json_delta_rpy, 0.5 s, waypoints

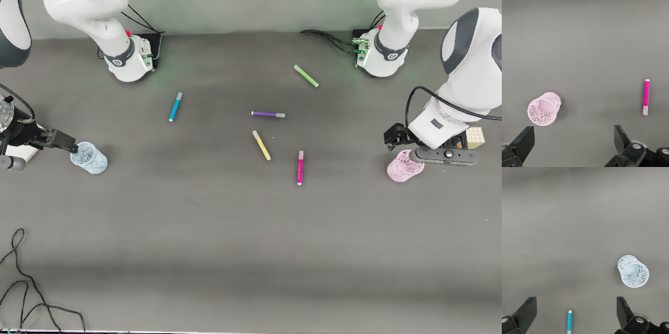R 539 -460 400, -8 5 -100, -14 -99 -4, 85. L 530 397 358, -1 2 -100, -9 -100 -2, 85. Camera 832 34 1057, -34 -4 -94, -1 100 -4

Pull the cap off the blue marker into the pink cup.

{"right": {"position": {"x": -20.1, "y": 55.7, "z": -30.3}, "rotation": {"roll": 2.9, "pitch": 4.4, "yaw": -11.3}, "grip": 0.93}, "left": {"position": {"x": -83.2, "y": -131.1, "z": -47.3}, "rotation": {"roll": -2.0, "pitch": -7.3, "yaw": -0.1}, "grip": 0.93}}
